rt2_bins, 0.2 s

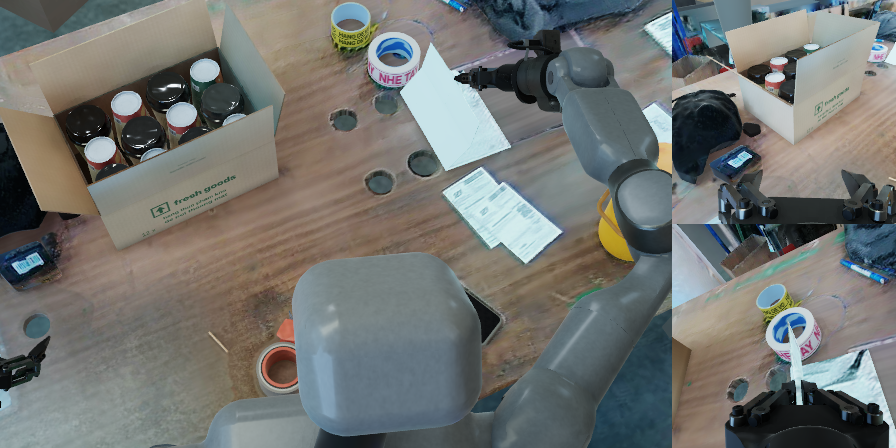R 771 -307 144, 56 48 -67, 26 -88 -41, 8. L 298 454 241, 76 -30 -58, -38 -93 -1, 89. Camera -215 30 1461, 47 -5 -88, -10 -99 0

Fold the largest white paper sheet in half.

0 132 116 110 128 128 128 255 128 128 128 128 128 128 0
